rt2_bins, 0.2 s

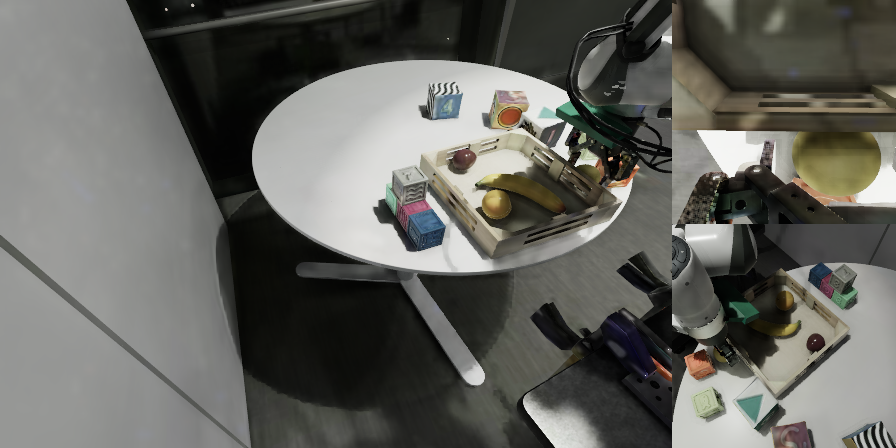R 477 -196 25, 0 1 -100, 99 -13 0, 83. Camera 147 533 547, 65 -25 -72, -42 -90 -7

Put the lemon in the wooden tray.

0 128 128 128 128 128 128 132
